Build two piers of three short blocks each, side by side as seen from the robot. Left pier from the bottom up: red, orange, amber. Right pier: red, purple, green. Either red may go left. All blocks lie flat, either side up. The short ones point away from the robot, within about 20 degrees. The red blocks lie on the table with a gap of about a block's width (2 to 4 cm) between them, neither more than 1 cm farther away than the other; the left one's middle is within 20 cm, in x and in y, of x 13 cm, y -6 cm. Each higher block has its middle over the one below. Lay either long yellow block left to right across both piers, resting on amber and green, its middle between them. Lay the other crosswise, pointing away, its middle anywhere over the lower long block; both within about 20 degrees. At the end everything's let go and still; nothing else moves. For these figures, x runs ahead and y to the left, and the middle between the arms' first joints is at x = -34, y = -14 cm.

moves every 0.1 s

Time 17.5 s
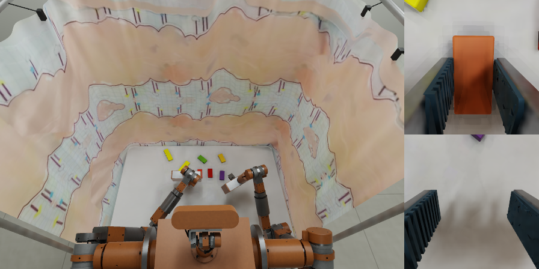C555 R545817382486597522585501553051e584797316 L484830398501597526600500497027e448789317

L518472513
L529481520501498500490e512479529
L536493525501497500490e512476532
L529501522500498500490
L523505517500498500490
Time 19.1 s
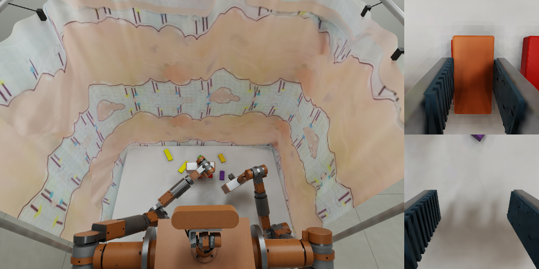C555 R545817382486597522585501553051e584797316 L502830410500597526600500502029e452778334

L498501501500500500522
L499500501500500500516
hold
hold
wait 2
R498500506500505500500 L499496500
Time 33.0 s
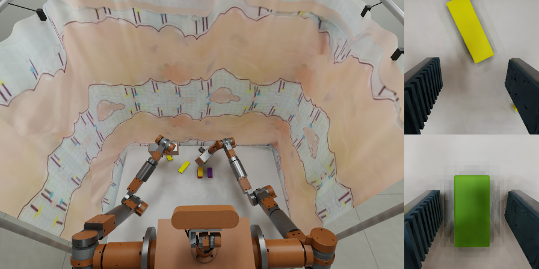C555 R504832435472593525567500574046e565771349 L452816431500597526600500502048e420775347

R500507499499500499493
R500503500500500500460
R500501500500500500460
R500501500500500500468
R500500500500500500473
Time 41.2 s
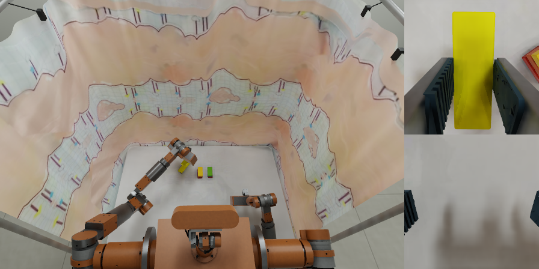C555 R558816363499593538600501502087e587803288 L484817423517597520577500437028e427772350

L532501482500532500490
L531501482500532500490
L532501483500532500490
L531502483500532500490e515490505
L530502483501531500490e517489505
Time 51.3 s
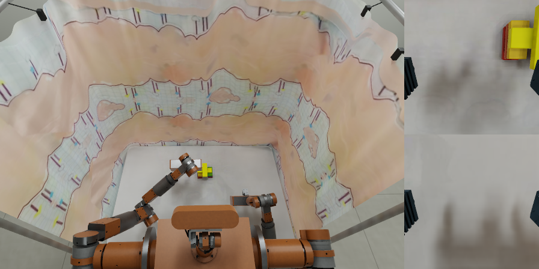C555 R558816363499593538600501502087e587803288 L484805401500596527600499502088e435779340

hold
hold
hold
hold
hold
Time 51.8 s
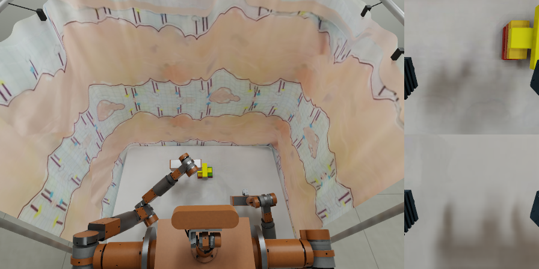C555 R558816363499593538600501502087e587803288 L484805401500596527600499502088e435779340

done
